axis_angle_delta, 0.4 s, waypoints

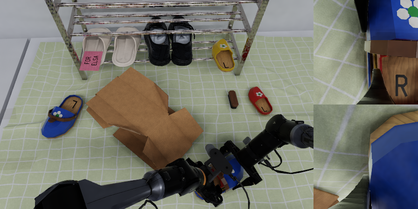R 222 -178 25, -30 55 -78, -89 -46 2, 87. L 192 -112 52, 16 -45 -88, -88 -47 8, 54. Camera 6 50 777, 54 -2 -84, -3 -100 0

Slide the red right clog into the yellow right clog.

right position: 0.2 0.0 -0.3; rotation: -0.97 0.14 -0.18 0.8; gripper: 4.6
left position: 0.7 -1.6 -0.8; rotation: 0.85 0.04 -0.53 0.8; gripper: 1.4
